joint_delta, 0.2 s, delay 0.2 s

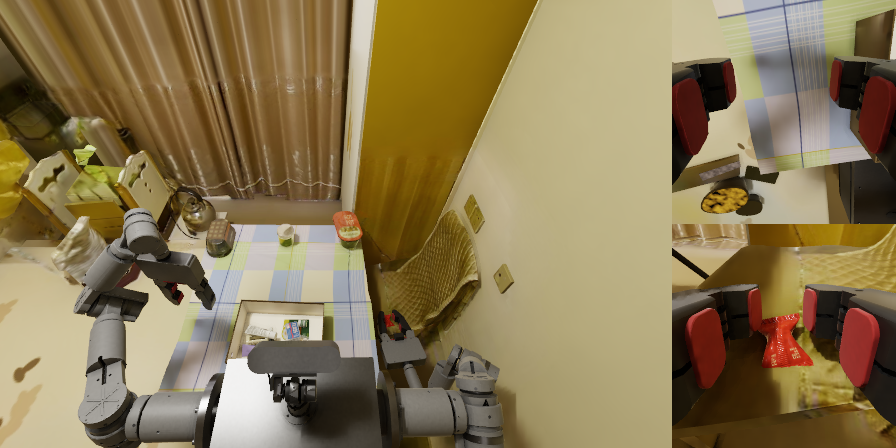R joints -67 66 120 51 -44 -88 -9, 523 -373 271, 93 10 -35, 10 -99 0, 52. L joints -165 -61 134 -99 -80 130 -51, 400 429 668, -1 0 -100, -20 -98 0, 106. Camera -122 -49 1695, 66 -4 -75, -2 -100 3

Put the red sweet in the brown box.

R500499500498499498501495 L500500500500500500500501
